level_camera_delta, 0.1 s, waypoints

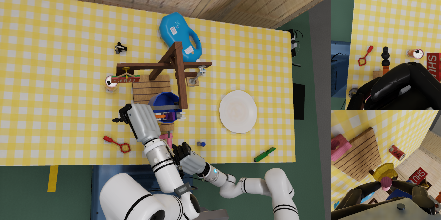R 234 846 -44, -50 56 66, -74 -68 1, 17, tips -7 80 132, -5 121 138, -14 89 85, -32 88 81, -51 93 79. L 75 739 43, -28 96 5, -8 -7 99, 9, tips 13 79 131, 15 113 137, 20 86 84, 37 87 77, 56 94 73. Camera 1032, 25 96 10, 97 -25 0

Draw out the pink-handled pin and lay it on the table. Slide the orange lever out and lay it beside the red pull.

R520536497496501493483t500500500i500500500 L473499501500500498491t500500500i500500500
